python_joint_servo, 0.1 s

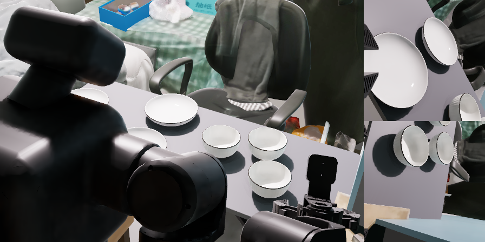R joints 29 -11 -35 -155 -5 68 42, 371 -356 165, 78 19 -60, 25 -97 3, 108. L joints 29 28 2 -156 -1 65 -9, 387 229 122, 80 -9 -59, -35 -88 -33, 30. Camera -361 -437 883, 71 39 -58, 48 -88 0
right.servo_j([0.499, -0.197, -0.613, -2.704, -0.084, 1.185, 0.740])
right.gripper.move(0.108)
left.servo_j([0.512, 0.488, 0.034, -2.727, -0.023, 1.139, -0.151])
left.gripper.move(0.030)

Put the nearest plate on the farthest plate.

left.servo_j([0.232, 0.600, -0.475, -2.693, -0.183, 1.334, 0.074])
left.gripper.move(0.026)
